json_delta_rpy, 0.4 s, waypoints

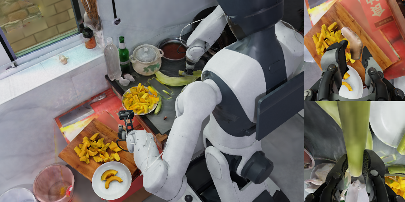R 397 -104 98, 17 -2 -99, -78 61 -15, 25. L 273 395 100, 72 -8 -69, -33 -91 -24, 22. Camera -392 706 1326, 48 -35 -80, -58 -81 0

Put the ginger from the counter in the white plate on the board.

{"right": {"position": {"x": -63.7, "y": 5.9, "z": -0.3}, "rotation": {"roll": 0.1, "pitch": -0.8, "yaw": -7.7}, "grip": 0.00}, "left": {"position": {"x": -96.1, "y": 95.5, "z": -70.0}, "rotation": {"roll": 0.2, "pitch": 0.2, "yaw": 0.5}, "grip": 0.00}}
